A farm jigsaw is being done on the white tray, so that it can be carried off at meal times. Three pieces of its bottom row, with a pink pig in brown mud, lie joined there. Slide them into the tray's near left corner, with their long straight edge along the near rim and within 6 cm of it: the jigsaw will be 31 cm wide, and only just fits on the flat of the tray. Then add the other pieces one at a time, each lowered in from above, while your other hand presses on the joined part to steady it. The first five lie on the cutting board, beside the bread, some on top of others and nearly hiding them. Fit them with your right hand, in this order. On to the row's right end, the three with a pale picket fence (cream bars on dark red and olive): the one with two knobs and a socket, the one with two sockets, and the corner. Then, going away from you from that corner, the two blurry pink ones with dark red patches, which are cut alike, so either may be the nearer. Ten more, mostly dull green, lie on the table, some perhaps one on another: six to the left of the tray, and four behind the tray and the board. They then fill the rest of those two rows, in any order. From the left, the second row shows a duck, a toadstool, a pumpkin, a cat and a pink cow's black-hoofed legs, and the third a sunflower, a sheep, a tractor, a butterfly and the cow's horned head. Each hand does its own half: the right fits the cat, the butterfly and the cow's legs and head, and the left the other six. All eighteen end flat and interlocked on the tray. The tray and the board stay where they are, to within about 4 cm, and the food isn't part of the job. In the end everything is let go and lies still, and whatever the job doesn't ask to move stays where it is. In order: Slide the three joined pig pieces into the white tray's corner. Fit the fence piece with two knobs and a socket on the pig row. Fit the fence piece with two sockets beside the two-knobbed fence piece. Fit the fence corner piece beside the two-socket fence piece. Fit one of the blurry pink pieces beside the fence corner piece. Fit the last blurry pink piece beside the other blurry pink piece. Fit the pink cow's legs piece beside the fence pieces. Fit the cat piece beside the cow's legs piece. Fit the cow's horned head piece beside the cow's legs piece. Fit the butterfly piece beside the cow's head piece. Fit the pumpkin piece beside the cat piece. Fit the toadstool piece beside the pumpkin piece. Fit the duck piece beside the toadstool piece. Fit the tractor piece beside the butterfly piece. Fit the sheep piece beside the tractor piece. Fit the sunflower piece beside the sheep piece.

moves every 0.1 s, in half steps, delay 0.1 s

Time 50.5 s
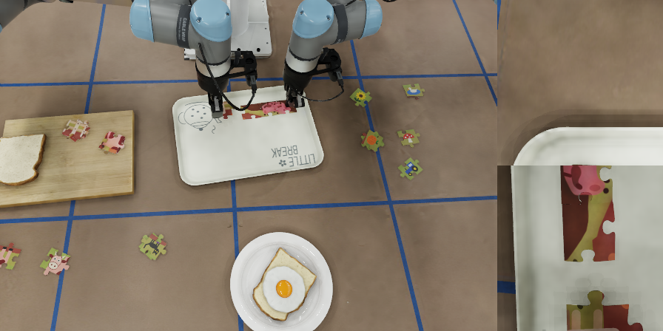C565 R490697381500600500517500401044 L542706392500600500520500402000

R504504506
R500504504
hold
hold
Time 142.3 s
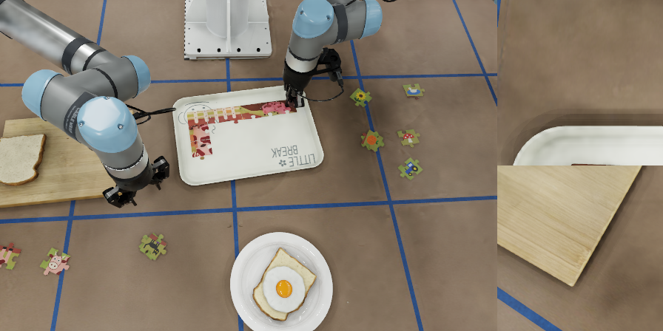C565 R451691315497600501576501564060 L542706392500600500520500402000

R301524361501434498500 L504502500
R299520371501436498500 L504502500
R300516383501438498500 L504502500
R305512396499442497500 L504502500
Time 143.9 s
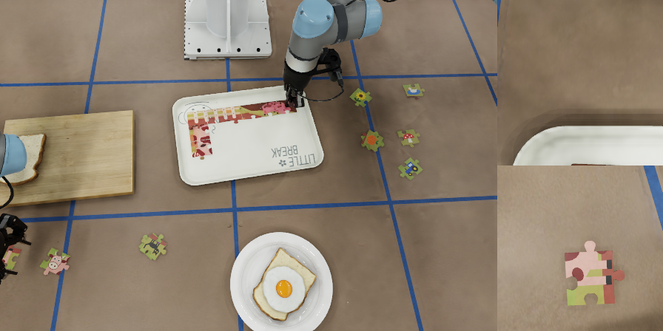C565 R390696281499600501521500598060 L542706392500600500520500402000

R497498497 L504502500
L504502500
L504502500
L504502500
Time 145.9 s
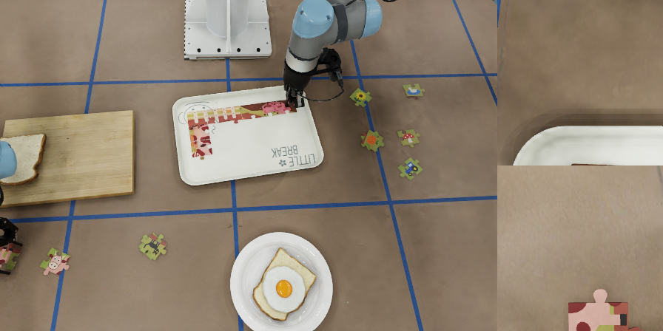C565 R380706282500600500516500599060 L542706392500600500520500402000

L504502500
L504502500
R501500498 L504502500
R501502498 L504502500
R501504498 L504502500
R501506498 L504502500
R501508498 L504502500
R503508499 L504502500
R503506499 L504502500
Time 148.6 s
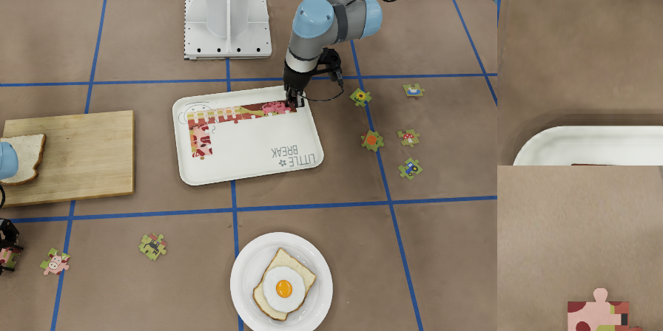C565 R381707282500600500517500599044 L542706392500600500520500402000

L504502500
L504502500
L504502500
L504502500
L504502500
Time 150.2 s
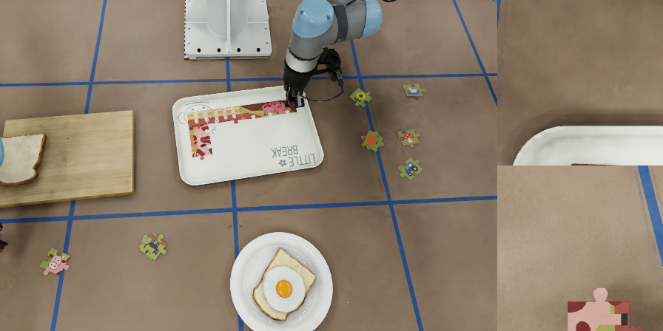C565 R380691282500600500517500599044 L542706392500600500520500402000

R501394503 L504502500
R501394503 L504502500
R499394502 L504502500
R500396500 L504502500
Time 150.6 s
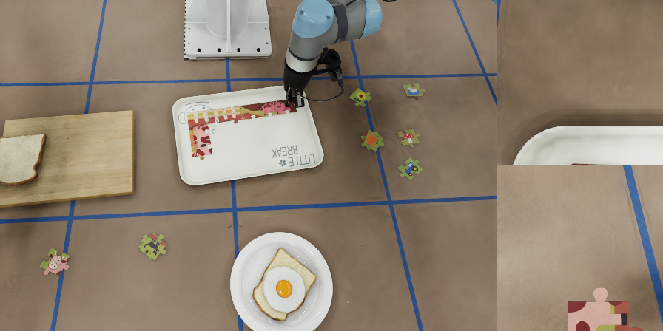C565 R380678282500600500517500599044 L542706392500600500520500402000

R500396500 L504502500
R502396501 L504502500
R504418500 L504502500
R504442500 L504502500
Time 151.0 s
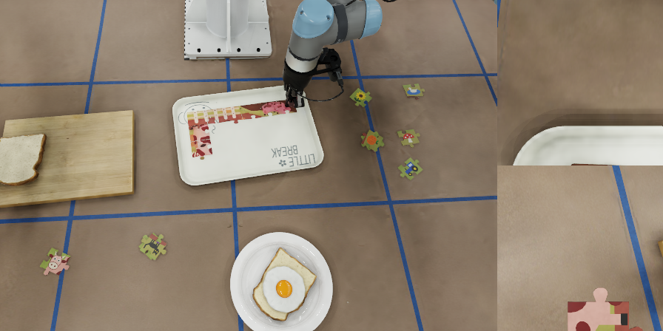C565 R380666282500600500517500599044 L542706392500600500520500402000

R504466500 L504502500
R504480500 L504502500
R505490498 L504502500
R503498499 L504502500
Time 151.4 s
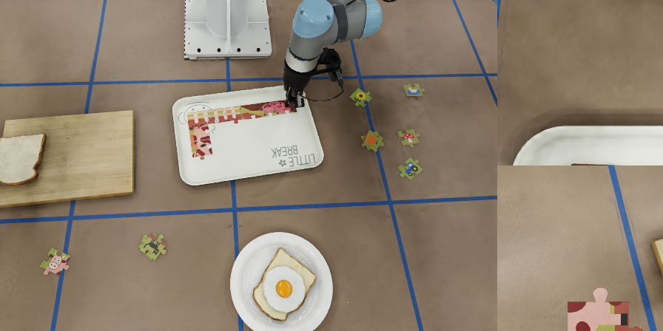C565 R380661283500600500517500599044 L542706392500600500520500402000

R503502499 L504502500
R501506498 L504502500
R500506500 L504502500
R500506500 L504502500
R499506502 L504502500
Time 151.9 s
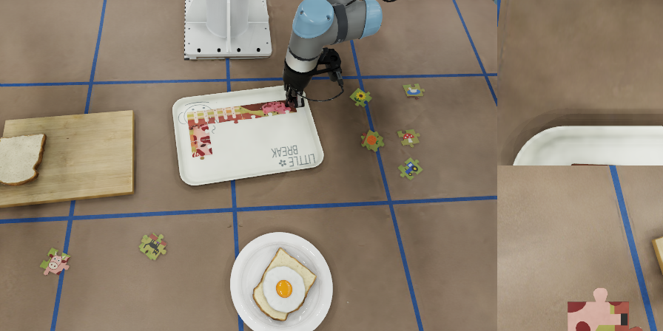C565 R380660282500600500517500599044 L542706392500600500520500402000

R499506502 L504502500
R499506502 L504502500
R499504502 L504502500
L504502500
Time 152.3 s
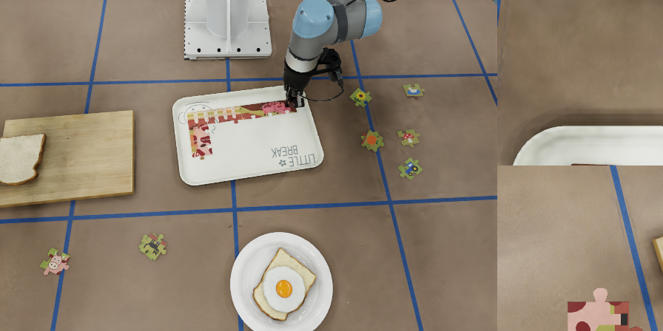C565 R381660282500600500517500599044 L542706392500600500520500402000

L504502500
L504502500
L504502500
R515508505 L504502500
R566528518501494503490 L504502500
R643560542501488507490 L504502500
R735594576502478510490 L504502500
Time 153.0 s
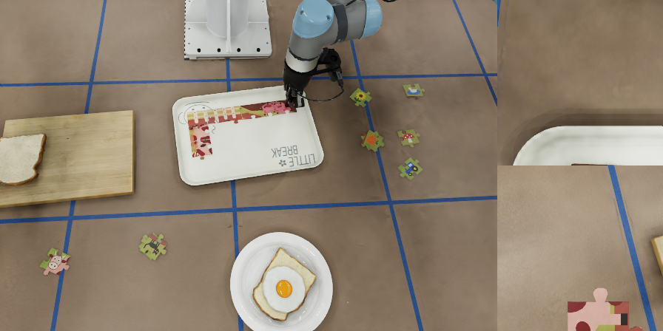C565 R382662283499600501516499599044 L542706392500600500520500402000

R714580569500480509490 L504502500
R777602609500476509490 L504502500
R712576590499482506490 L504502500
R777596640499476506490 L504502500
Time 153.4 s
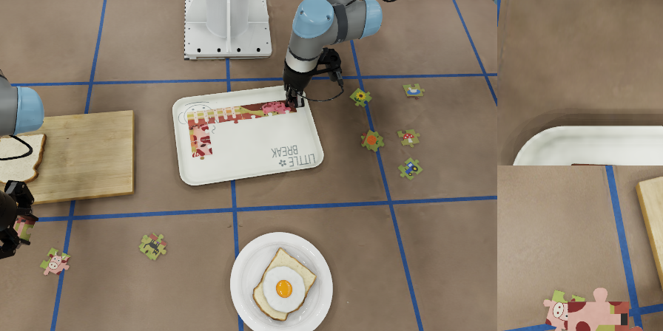C565 R408673292495600501508499600044 L542706392500600500520500402000

R716572615500482504490 L504502500
R780590674499476502490 L504502500
R718566640500482500490 L504502500
R664546608498486499490 L504502500
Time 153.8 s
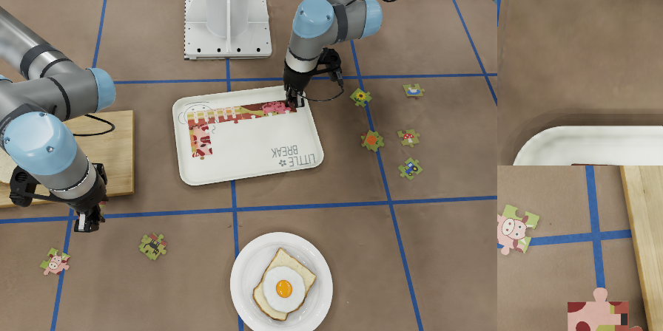C565 R437684308492600501500499600044 L542706392500600500520500402000

R713554662499482497490 L504502500
R666540631499486497490 L504502500
R730550702499480493490 L504502500
R681536666501484494490 L504502500
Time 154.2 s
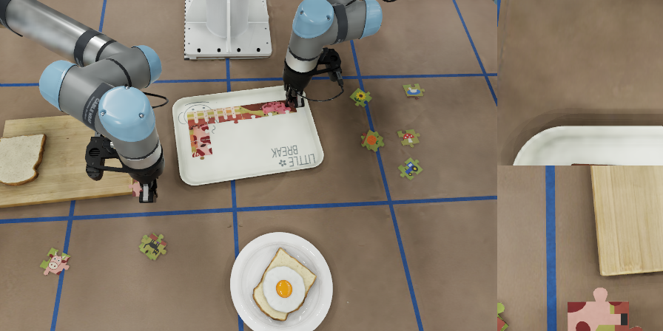C565 R460691324492600500493499600044 L542706392500600500520500402000

R717536718500482491490 L504502500
R666524670500486491490 L504502500
R682520703500486489490 L504502500
R636510653501490492490 L504502500
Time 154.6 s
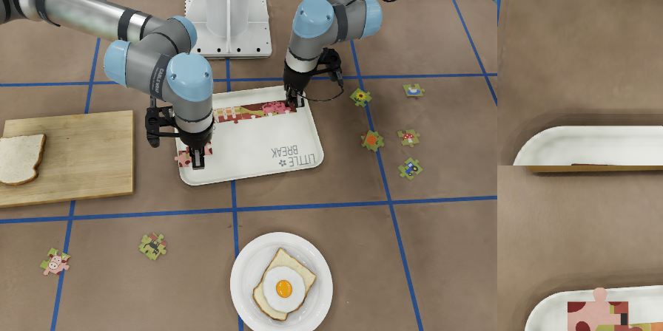C565 R483696347495600500486500599043 L542706392500600500520500402000

R636506664501490492500 L504502500
R610502637501492492500 L504502500
R581498600501494494500 L504502500
R555496565 L504502500
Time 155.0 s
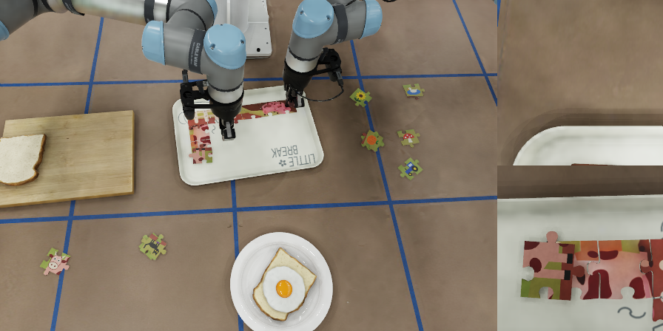C565 R498698366498600500482499598034 L542706392500600500520500402000

R532494536 L504502500
R519494517 L504502500
R512494507 L504502500
R509494504 L504502500
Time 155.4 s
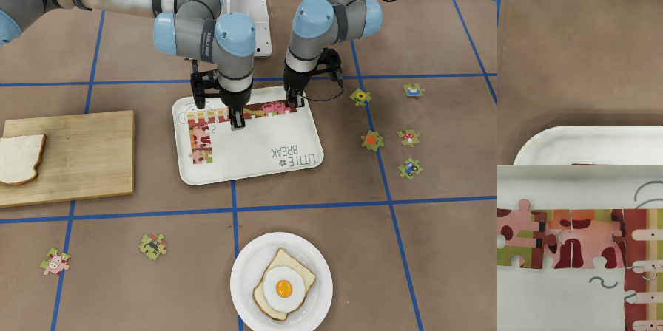C565 R503698372499600500481500598034 L542706392500600500520500402000

R508494501 L504502500
R504496500 L504502500
L504502500
L504502500
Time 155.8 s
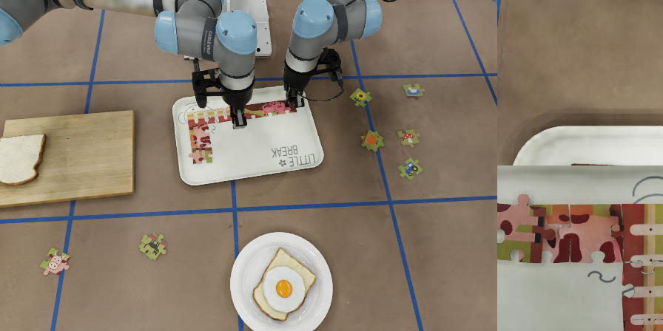C565 R504697372500600500480500598034 L542706392500600500520500402000

L504502500
L504502500
R498500499500500500521 L504502500
R498498499500500500521 L504502500
R498498499500500500521 L504502500
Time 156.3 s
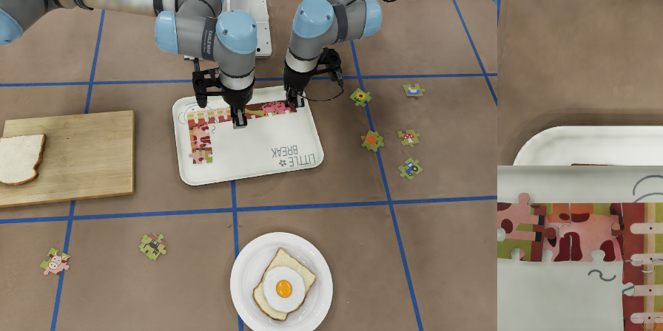C565 R504697372500600500480500598034 L542706392500600500520500402000

R498498499500500500520 L504502500
R498498499500500500505 L504502500
L504502500
L504502500
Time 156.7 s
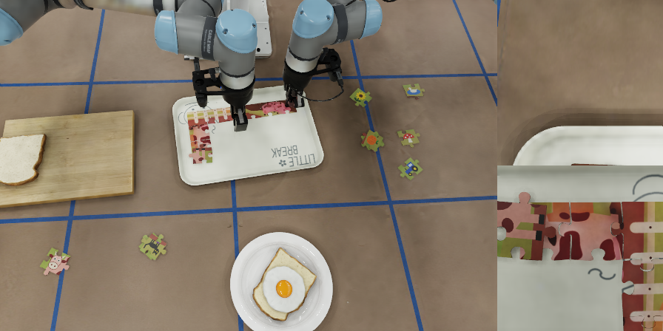C565 R504697372500600500480500598054 L542706392500600500520500402000

R496502498 L504502500
R496502498 L504502500
L504502500
L504502500
L504502500
L504502500
L504502500
R488496458500506500500 L504502500
R460488380500518500500 L504502500
R445482341500524500500 L504502500
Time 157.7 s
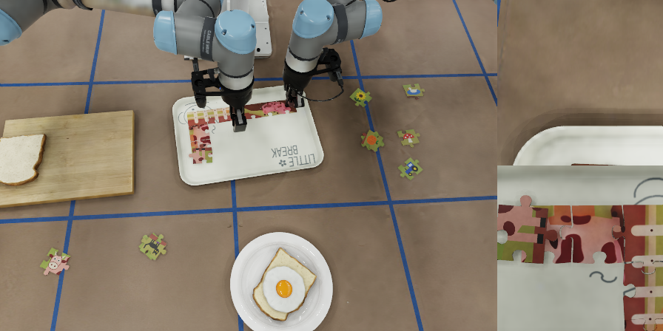C565 R503697371500600500481500598054 L542706392500600500520500402000

R452484359500520500500 L504502500
R468486399500514500500 L504502500
R482490442500508500500 L504502500
R493494471 L504502500
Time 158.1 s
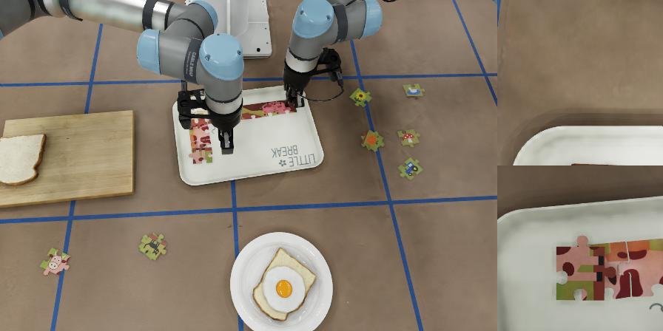C565 R497695355500600500489500599054 L542706392500600500520500402000

R499496487 L504502500
R501498494 L504502500
R503498497 L504502500
L504502500
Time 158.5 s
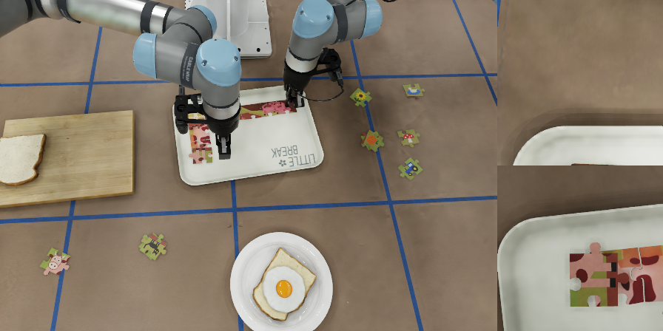C565 R496695352500600500490500600054 L542706392500600500520500402000

L504502500
L504502500
L504502500
L504502500
L504502500
R499500502500500500506 L504502500
R499498502500500500506 L504502500
R499496502500500500506 L504502500
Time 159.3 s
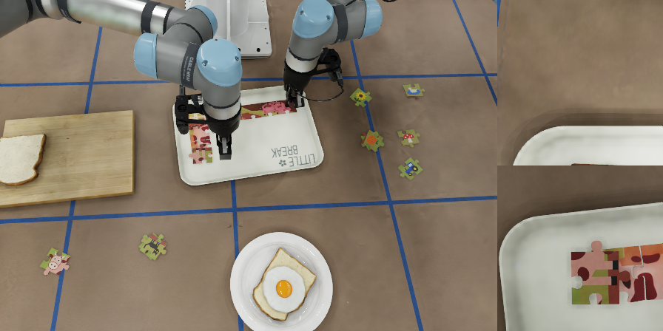C565 R497695352500600500490500600054 L542706392500600500520500402000

R499498502500500500505 L504502500
L504502500
L504502500
L504502500
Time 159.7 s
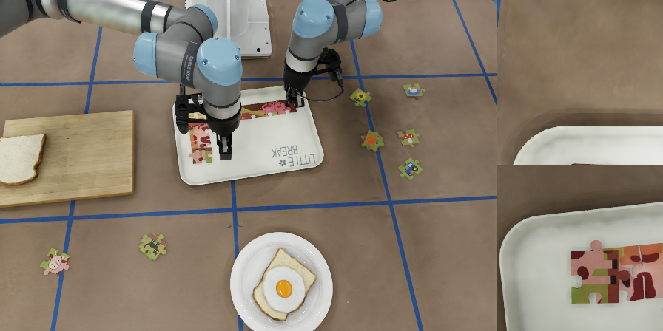C565 R497694352500600500490500600060 L542706392500600500520500402000

L504502500
L504502500
L504502500
R498500499500502500500 L504502500
R497500497500508500500 L504502500
R496500494500518500500 L504502500
R492500488500530500500 L504502500
R489500484500544500500 L504502500
R484500476500556500500 L504502500
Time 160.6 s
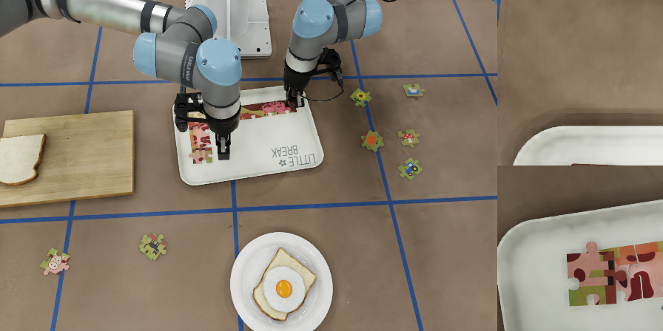C565 R497694352500600500497500600060 L542706392500600500520500402000

R481500472502566501500 L504502500
R479502469502576501500 L504502500
R476502465502584501500 L504502500
R475502463500592500500 L504502500
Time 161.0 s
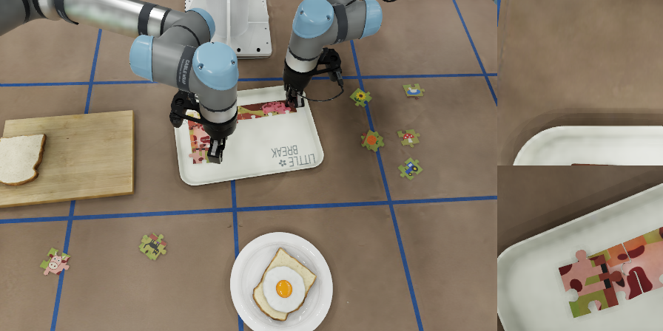C565 R495694349500600501523500597060 L542706392500600500520500402000

R474502460500596500500 L504502500
R472500459500598500500 L504502500
R472500459500600500500 L504502500
R471500461500600500500 L504502500
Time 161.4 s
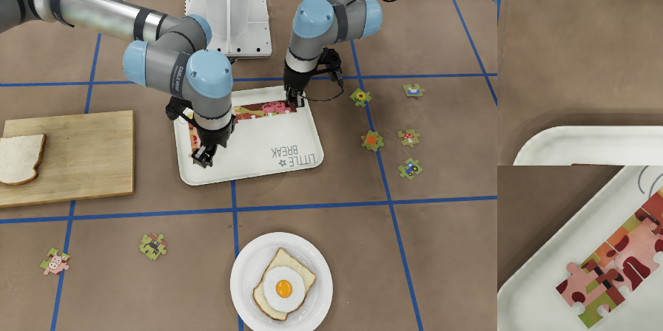C565 R492695345500600501558499581060 L542706392500600500520500402000

R471500461500598500500 L504502500
R470500463500594500500 L504502500
R472500464500588500500 L504502500
R475500467500582500500 L504502500
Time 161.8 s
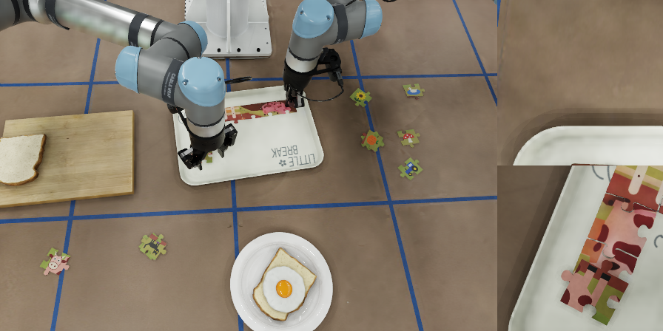C565 R488695341500600501586500552060 L542706392500600500520500402000

R478500471499574502500 L504502500
R481500474499564502500 L504502500
R484500478499552502500 L504502500
R487500484500536500500 L504502500
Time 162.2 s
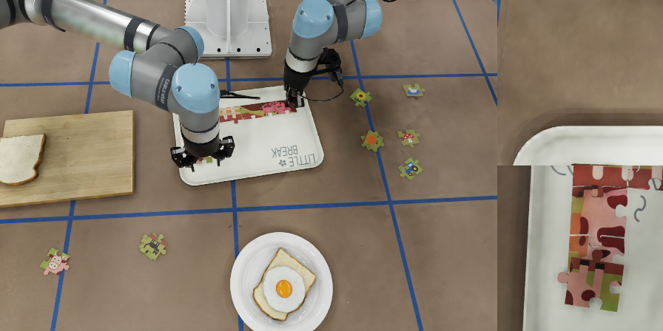C565 R486695338500600500597500523060 L542706392500600500520500402000

R490498487500524500500 L504502500
R493498491500514500500 L504502500
R497500492500508500500 L504502500
R498500495 L504502500
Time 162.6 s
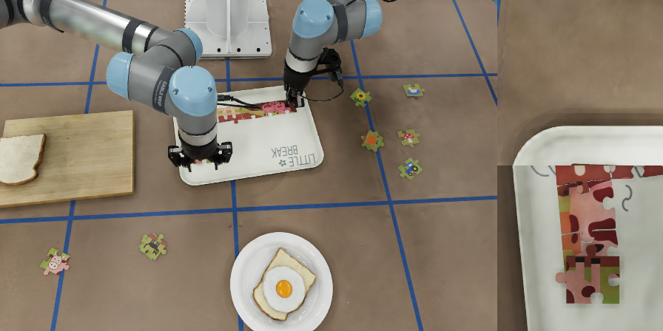C565 R485695337500600500599500511060 L542706392500600500520500402000

R498500495 L504502500
R500498496 L504502500
L504502500
L504502500
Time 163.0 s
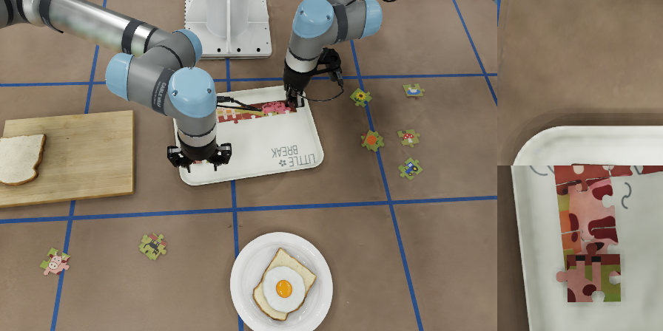C565 R484695336500600500600500509060 L542706392500600500520500402000

L504502500
L504502500
L504502500
R500520520 L504502500
R496558555 L504502500
R492576573 L504502500
R489572570 L504502500
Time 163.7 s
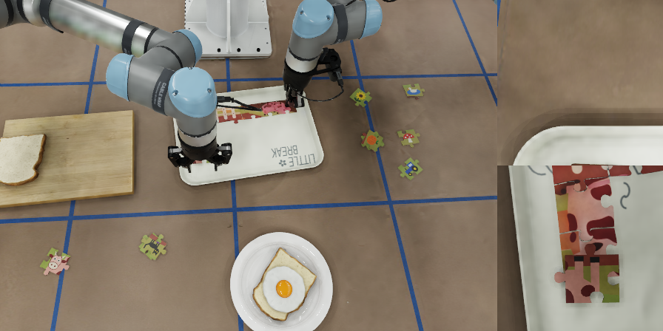C565 R484697338500600500600500509060 L542706392500600500520500402000

R491552551 L504502500
R493532532 L504502500
R497518518 L504502500
R497510512 L504502500
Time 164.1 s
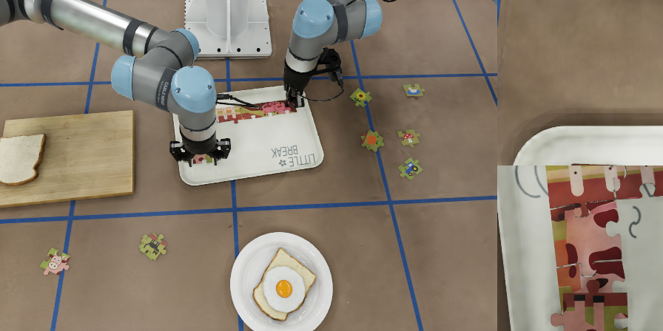C565 R484703344500600500600500509060 L542706392500600500520500402000

R497506507 L504502500
R498504506 L504502500
R498502504 L504502500
L504502500
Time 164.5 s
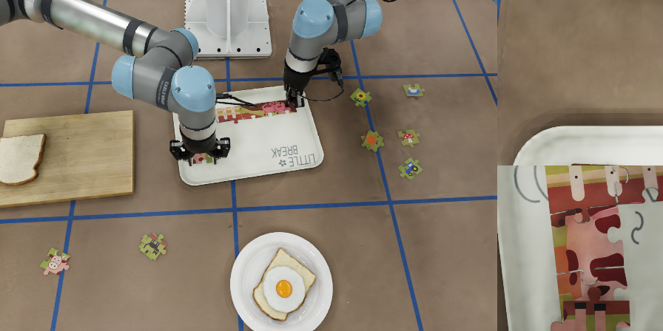C565 R483704345500600500600500509060 L542706392500600500520500402000

L504502500
L504502500
L504502500
R501500498 L504502500
R501502498 L504502500
R501506498 L504502500
R500506500 L504502500
R500508500 L504502500
R500508500 L504502500
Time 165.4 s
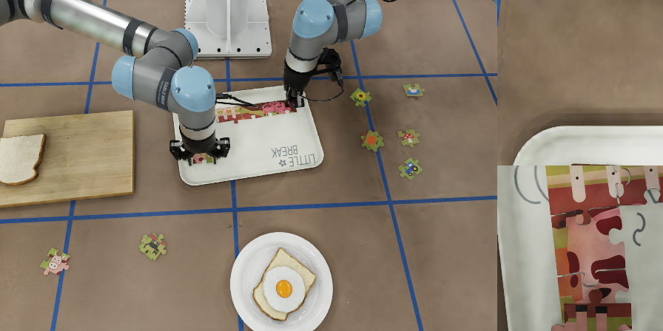C565 R483705345500600500600500509060 L542706392500600500520500402000

R500508500 L504502500
R500508500 L504502500
R500506500 L504502500
R500504500 L504502500
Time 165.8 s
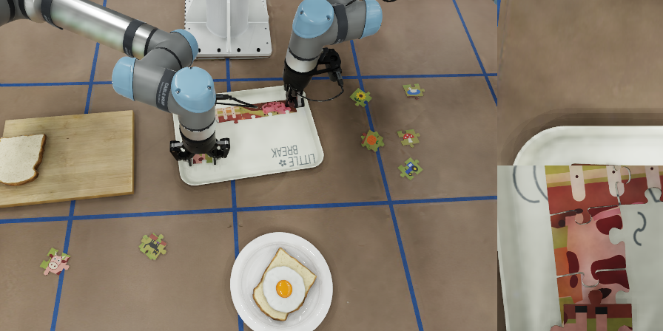C565 R483705345500600500600500509060 L542706392500600500520500402000

L504502500
R500502500500500500494 L504502500
R500502500500498500494 L504502500
R500502500500500500494 L504502500
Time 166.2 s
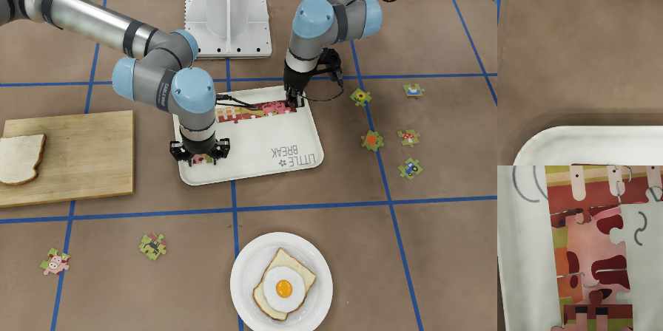C565 R483706345500600500600500509060 L542706392500600500520500402000

L504502500
R500500500500500500495 L504502500
R500500500500500500495 L504502500
R500498500500500500495 L504502500
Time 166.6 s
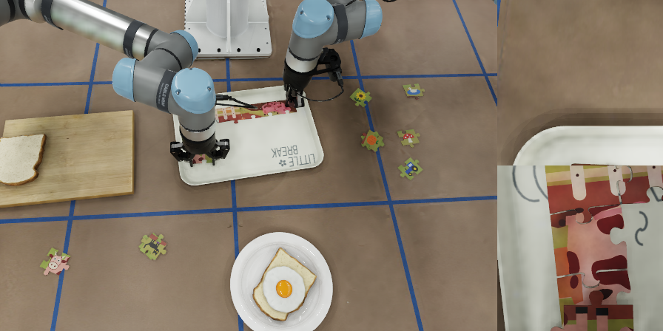C565 R483706345500600500600500509053 L542706392500600500520500402000

L504502500
R500498500500500500493 L504502500
R500498500500500500493 L504502500
R500498500500500500493 L504502500
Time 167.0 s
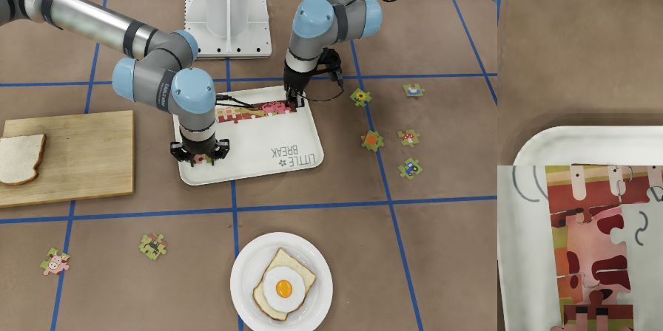C565 R483706345500600500600500509049 L542706392500600500520500402000

L504502500
L504502500
L504502500
L504502500
L504502500
L504502500
L504502500
R500492500 L504502500
R500482500 L504502500
R500464500 L504502500
R498452499 L504502500
R499440497 L504502500
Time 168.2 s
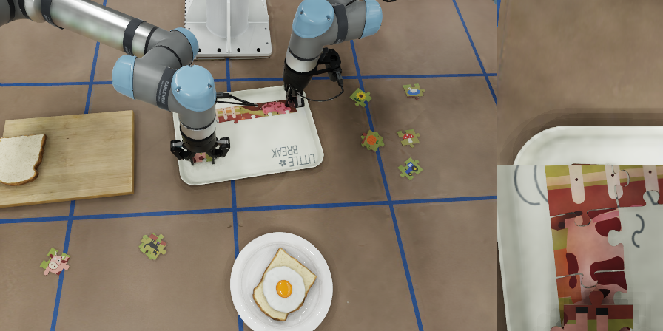C565 R483704346500600500600500510049 L542706392500600500520500402000

R499436497 L504502500
R498450499 L504502500
R498464499 L504502500
R499478497 L504502500
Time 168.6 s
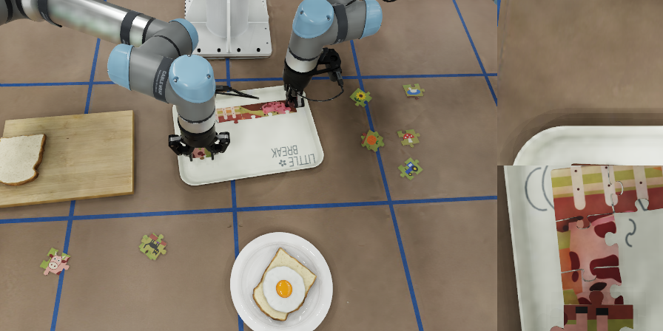C565 R483697346500600500600500509049 L542706392500600500520500402000

R501488498 L504502500
R501494498 L504502500
R501496498 L504502500
L504502500
